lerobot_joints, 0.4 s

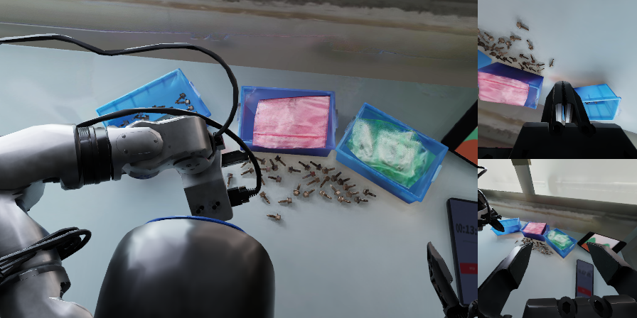R joints 13 -14 -72 -40 24 48 79, 163 -277 204, 90 35 -26, 35 -93 -4, 82. L joints -90 49 -88 -12 11 4 -66, 260 39 87, 11 -7 -99, -31 95 -10, 0. Camera 29 -26 880, 30 3 -95, 8 -100 0
{"right_j1.pos": 12.6, "right_j2.pos": -14.3, "right_j3.pos": -72.0, "right_j4.pos": -40.2, "right_j5.pos": 24.0, "right_j6.pos": 48.3, "right_j7.pos": 78.9, "right_grip.pos": 100, "left_j1.pos": -90.1, "left_j2.pos": 48.6, "left_j3.pos": -88.5, "left_j4.pos": -12.4, "left_j5.pos": 11.3, "left_j6.pos": 3.5, "left_j7.pos": -66.4, "left_grip.pos": 0}

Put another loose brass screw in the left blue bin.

{"right_j1.pos": 12.6, "right_j2.pos": -14.3, "right_j3.pos": -72.0, "right_j4.pos": -40.2, "right_j5.pos": 24.0, "right_j6.pos": 48.3, "right_j7.pos": 78.9, "right_grip.pos": 100, "left_j1.pos": -92.0, "left_j2.pos": 39.3, "left_j3.pos": -89.7, "left_j4.pos": 1.1, "left_j5.pos": 12.0, "left_j6.pos": -7.6, "left_j7.pos": -66.2, "left_grip.pos": 28}
